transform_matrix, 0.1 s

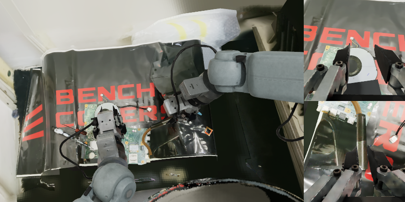R 375 -40 70, -15 48 -87, 96 30 0, 14. L 426 137 82, 81 8 -59, 10 -99 0, 33. Camera 123 30 1068, 30 -3 -95, -9 -100 0
right matrix: -0.258 0.955 -0.146 0.375 0.827 0.297 0.478 -0.040 0.500 0.002 -0.866 0.070; gripper: 0.014
left matrix: 0.584 0.104 0.805 0.426 0.061 -0.995 0.084 0.137 0.810 0.000 -0.587 0.082; gripper: 0.033

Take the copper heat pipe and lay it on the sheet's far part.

right matrix: -0.277 0.947 -0.160 0.407 0.820 0.320 0.474 -0.035 0.501 0.000 -0.866 0.076; gripper: 0.000
left matrix: 0.600 0.070 0.797 0.428 0.041 -0.998 0.057 0.130 0.799 -0.002 -0.601 0.096; gripper: 0.032
